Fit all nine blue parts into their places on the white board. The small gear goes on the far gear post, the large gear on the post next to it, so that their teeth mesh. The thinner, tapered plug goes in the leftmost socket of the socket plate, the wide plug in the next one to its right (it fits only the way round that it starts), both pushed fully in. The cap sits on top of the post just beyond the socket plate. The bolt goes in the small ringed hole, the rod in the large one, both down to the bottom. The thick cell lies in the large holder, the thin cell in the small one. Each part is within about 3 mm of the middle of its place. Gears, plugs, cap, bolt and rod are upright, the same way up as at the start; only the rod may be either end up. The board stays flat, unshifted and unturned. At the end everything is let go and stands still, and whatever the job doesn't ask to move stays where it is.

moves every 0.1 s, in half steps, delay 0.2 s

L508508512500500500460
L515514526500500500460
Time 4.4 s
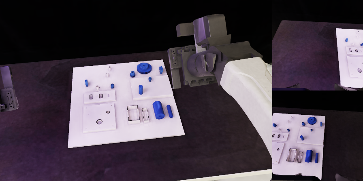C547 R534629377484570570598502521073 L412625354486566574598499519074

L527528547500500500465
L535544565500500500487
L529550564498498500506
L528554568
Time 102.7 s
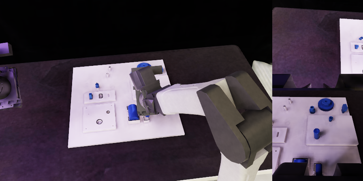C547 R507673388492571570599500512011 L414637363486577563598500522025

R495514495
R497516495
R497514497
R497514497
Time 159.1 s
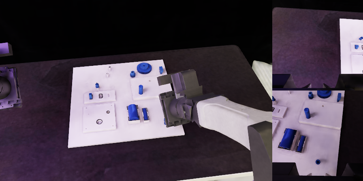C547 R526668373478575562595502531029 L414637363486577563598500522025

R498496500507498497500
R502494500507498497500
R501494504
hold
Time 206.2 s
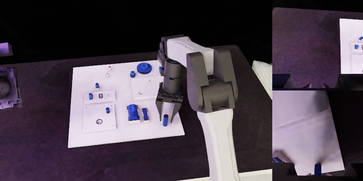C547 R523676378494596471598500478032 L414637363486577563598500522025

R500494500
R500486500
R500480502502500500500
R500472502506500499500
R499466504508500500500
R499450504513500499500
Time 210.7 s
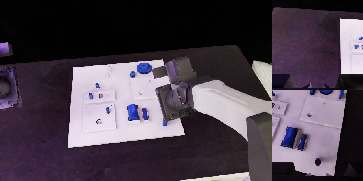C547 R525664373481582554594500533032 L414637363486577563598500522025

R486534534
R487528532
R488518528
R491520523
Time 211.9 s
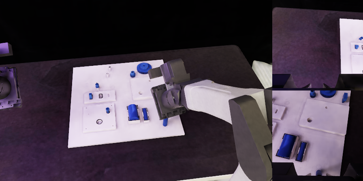C547 R522670380480581556594499534032 L414637363486577563598500522025

R503526497492500498500
R503526497492500498500
R503526497492500498500
R503526497492500498500
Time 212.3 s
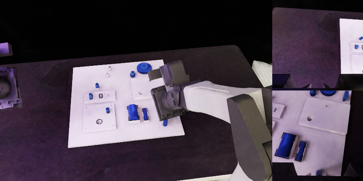C547 R522671379481581556594499534032 L414637363486577563598500522025

R503522497492500498500
R503512497
hold
hold
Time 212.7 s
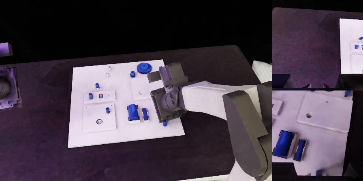C547 R522674379481583553594499534032 L414637363486577563598500522025

hold
R498500500500500500468
R498500500500500500468
R498500500500500500482
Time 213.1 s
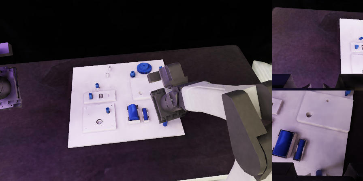C547 R522674379481583553594499534018 L414637363486577563598500522025

R500500500500502500488
R500500500500500500488
R500500500500502500488
R500486500
R500474500
R498446500
R494420501500498500490
R468404505500494500490
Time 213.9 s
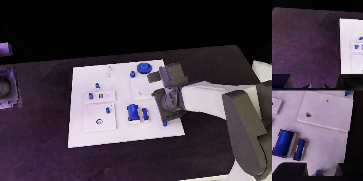C547 R522674379482584552594499534013 L414637363486577563598500522025

R444398504500488500490
R421422495497482497490
R413454487493480494490
R422488483488482491490
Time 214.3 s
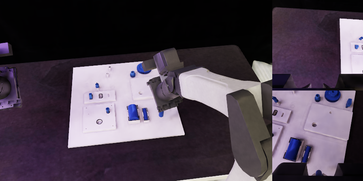C547 R514660382477582553592499540013 L414637363486577563598500522025

R428508482484484488490
R429506487484486488490
R434494494490488492490
R427488496493488494490
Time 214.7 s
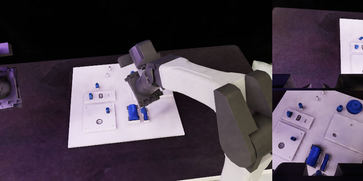C547 R500660381474585545586499552013 L414637363486577563598500522025

R425488496493486492490
R438492495492488492490
R434494494492486492490
R434496492490486492490
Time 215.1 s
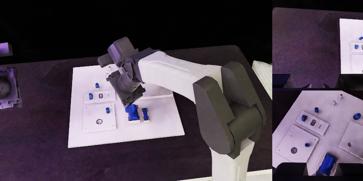C547 R487659383470586541580499560013 L414637363486577563598500522025

R449494491492488492490
R443496488492486492490
R444500484492484492490
R455500488493488492490
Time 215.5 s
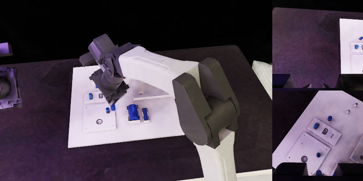C547 R477659384470588537576499565013 L414637363486577563598500522025

R460508485493488494490
R467514483492488492490
R476508489493490494490
R484516488495492495490
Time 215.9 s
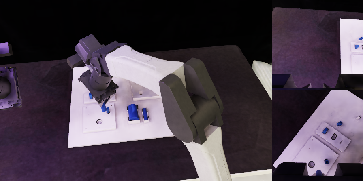C547 R469661384470589534573499568013 L414637363486577563598500522025

R493520484495494497490
R495518487497494497490
R495524485497496497490
R493528484497496497490
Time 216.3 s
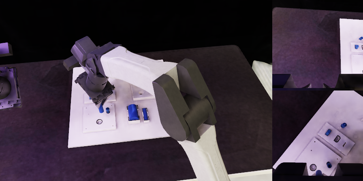C547 R468662384470589533572499569013 L414637363486577563598500522025

R491524486
R486520489
R484522490
R483520492
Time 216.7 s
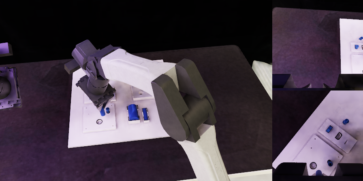C547 R469665383471591531572499570013 L414637363486577563598500522025

R483522492
R481522492
R484522490
R486518491
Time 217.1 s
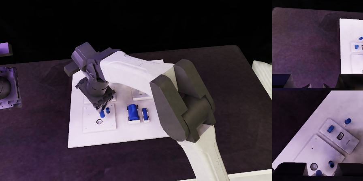C547 R468667383471590532571499570013 L414637363486577563598500522025

R485514493
R487510493
R487510493
R489510494
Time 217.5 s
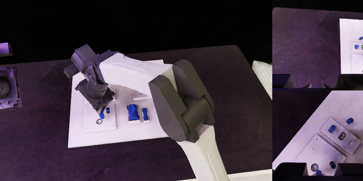C547 R468668382471590531571499570013 L414637363486577563598500522025

R493506494
R498504498
hold
hold
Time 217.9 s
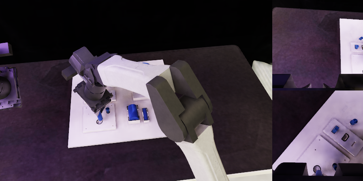C547 R466669382470590531570499571013 L414637363486577563598500522025

hold
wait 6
R498500500
R498502498
R497506497
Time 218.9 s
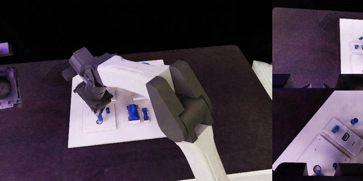C547 R466670381470590531571499571013 L414637363486577563598500522025

R495508495500498500490
R495508495
R493508494
R493510494
R495512497
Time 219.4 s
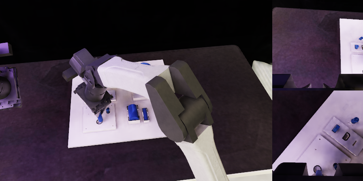C547 R466671381471590531571499571013 L414637363486577563598500522025

R495514497
R495514497
R497512497
R497508497
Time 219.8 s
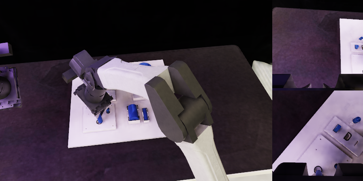C547 R466672381470590531570499571013 L414637363486577563598500522025

R496506499
R496506499
R497506497
R497506497
R497504497
R498504498
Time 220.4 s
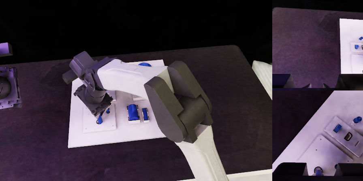C547 R466672381470590531570499571013 L414637363486577563598500522025

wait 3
R500504500
R498504502
R497504503
R495504505
R495504505
R495504505
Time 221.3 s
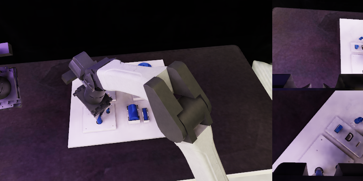C547 R465673381470590531570499571013 L414637363486577563598500522025

R497502503
R497492503
R497494503
R497496503
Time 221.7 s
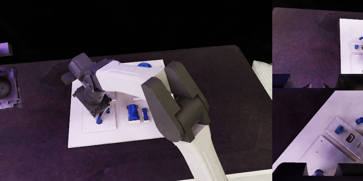C547 R465674381470590531570499571013 L414637363486577563598500522025

R497498503502498502490
R498498502505498505490
R500500502507498508490
R500500502508498510490
R500500502510498510490
R500502502510500510490
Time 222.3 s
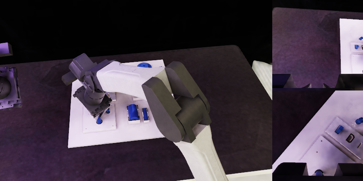C547 R465674381469589533570499571013 L414637363486577563598500522025

R500502502508500508490
R498502502507498506490
R498504502505498505490
R498504502
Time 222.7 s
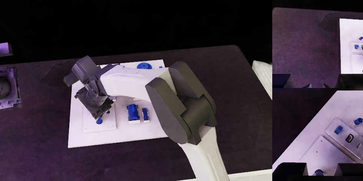C547 R465674381466587535570499571013 L414637363486577563598500522025

R498504502
R498502502
R498502502
R497502503
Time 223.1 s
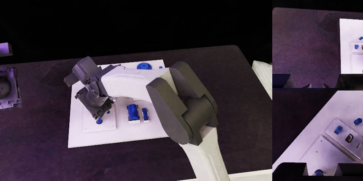C547 R465674381465587536570499571013 L414637363486577563598500522025

R498502502
R498502502
R498502502
R498504502
R497502503
R498502502
R498504502
R498502502502498502517
R498500502502498502517
R498498502502498502516
R500492502
R502484498
R505478495
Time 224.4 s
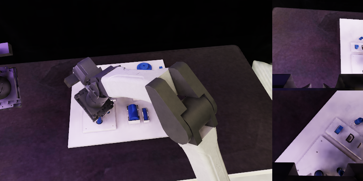C547 R465675381465587536570499571028 L414637363486577563598500522025

R505466495
R503452497
R502438498
R502426498
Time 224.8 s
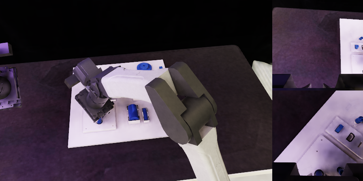C547 R466676381466587536570499571028 L414637363486577563598500522025

R500412500
R500404502505498505500
R508396510507502506500
R517390518508504508500
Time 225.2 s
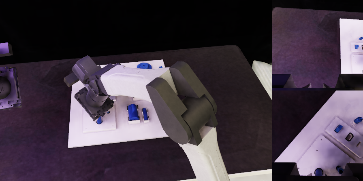C547 R465673381466587535570499571028 L414637363486577563598500522025

R534398542514510511500
R550404564517514514500
R554412571519516514500
R557422584523518515505
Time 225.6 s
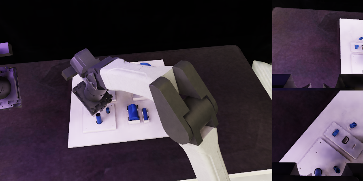C547 R467668384466587537572499570028 L414637363486577563598500522025

R552428589527516518505
R550432591531516519500
R553436593531518519500
R554434598533518519500
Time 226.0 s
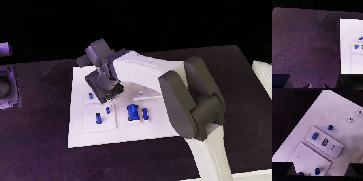C547 R475667395467583544579498562032 L414637363486577563598500522025

R552430601535518520500
R552432601535518520500
R552438599533518517500
R553446597531518517500
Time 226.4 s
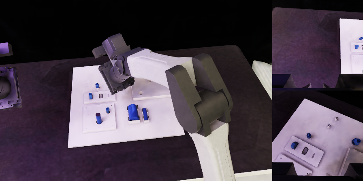C547 R483666408467577555585498553032 L414637363486577563598500522025

R554456598530518515500
R555468596528518514500
R548480582522516511500
R544488573518514510500
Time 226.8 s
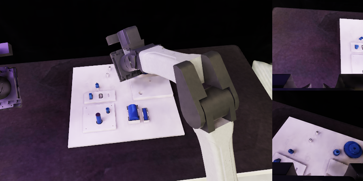C547 R490661421468566567589498545032 L414637363486577563598500522025

R537486563516512510500
R529478553516510510500
R522482542514508509500
R517488534513506507500
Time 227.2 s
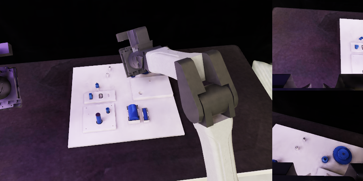C547 R495665428470563572592498540032 L414637363486577563598500522025

R513496525509504506500
R516504520505504503500
R518510512503504503500
R520510511503504503500
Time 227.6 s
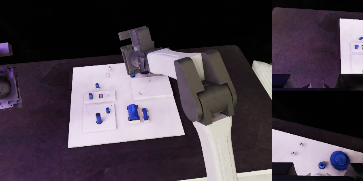C547 R494665432469559575592499539032 L414637363486577563598500522025

R520510511503504503500
R518508512503504503500
R518504512503504503500
R518498512503504503500
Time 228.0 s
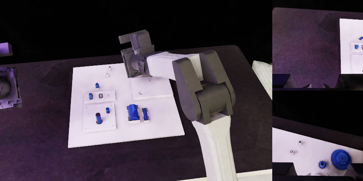C547 R495668431469559575592499539032 L414637363486577563598500522025

R520492511503504503500
R518490510
R520490511
R520490511
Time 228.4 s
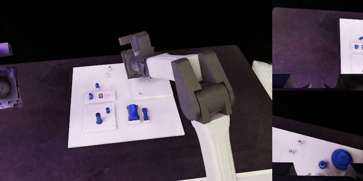C547 R494669432469558575592499539032 L414637363486577563598500522025

R517490508
R511492505
R502492500
R494490499
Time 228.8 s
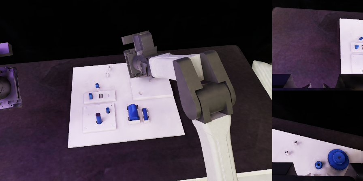C547 R498670433471558576593499537032 L414637363486577563598500522025

R494488501
R496488499
R496490499
R496490499
R498490502
R500490502
R500490502
R500490502
R493496513
R486502526
R482508535
R481520541
R486542528494500499500
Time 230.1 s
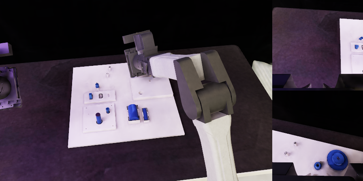C547 R496666436470555578593499537032 L414637363486577563598500522025

R491560514491500496500
R494562507489500495500
R494552507491500496500
R494544507493500496500
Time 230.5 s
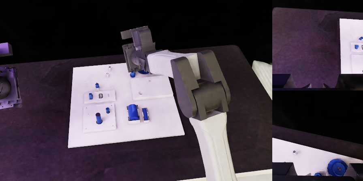C547 R495669439470555578593499537032 L414637363486577563598500522025

R494542507495500497500
R495544505495500497500
R495546505495500497500
R495542505
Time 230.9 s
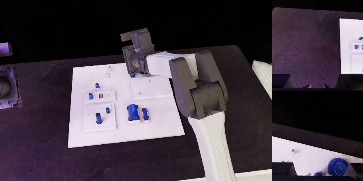C547 R495671439470556577593499537032 L414637363486577563598500522025

R495536505
R495532505
R495530505
R495532505
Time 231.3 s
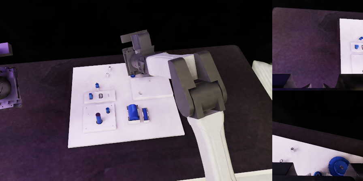C547 R495672439470556577593499537032 L414637363486577563598500522025

R495532505
R495528503
R497516503
R497500503
R495490505
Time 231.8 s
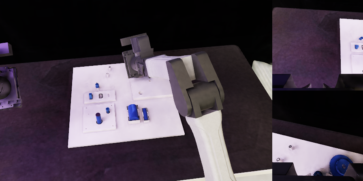C547 R495677439471558576593499537032 L414637363486577563598500522025

R495490503
R498496500
R499502496
R499502496
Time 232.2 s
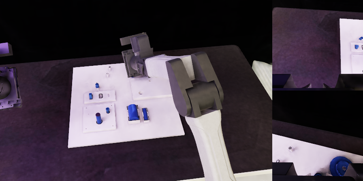C547 R494676440470557576593499537032 L414637363486577563598500522025

R501502496
hold
R501502496
hold
R505502497
R509502498
R507502497
R509502498
R509502498
R509502498
R509502498
R509502498
R509502498
R509502498
R507502497
R504498501
R502494502
R502492502
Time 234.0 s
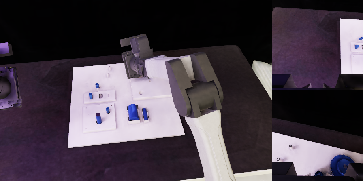C547 R494677439470558576593499537032 L414637363486577563598500522025

R500492502
R500492502
R500492502
R500492502
R500492502
R500492502
R500492502
R499492504
R499492504
R499492504
R499492504
R499492504
R499492504
R499492504
R499492504
R499492504
R500494502
R500492502
R500494502
R500494502
R500494502
R500496502
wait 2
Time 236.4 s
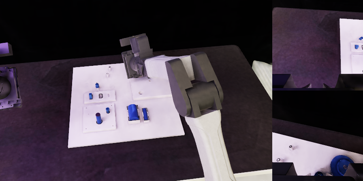C547 R494677440470558576593499537032 L414637363486577563598500522025

hold
hold
R500500498500502500468
R500500498500502500468
R500500498500500500482
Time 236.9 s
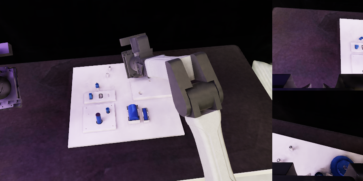C547 R494677440470558576593499537019 L414637363486577563598500522025

R500500498500500502489
R500500498500500502489
R500500498500500502489
R500488498
R500476498
R493452503
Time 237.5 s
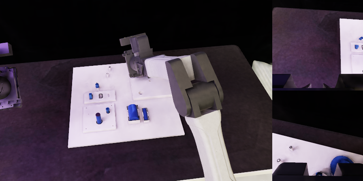C547 R494676440470557576593499537012 L414637363486577563598500522025

R485434505500498500490
R454428513505494503490
R433434516509490504490
R411462513509486504490
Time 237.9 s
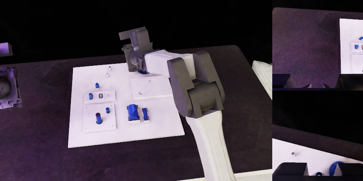C547 R493666443469553579593499537012 L414637363486577563598500522025

R402494509505484503490
R420536501498486500490
R438584501491488496490
R450618503485490493490
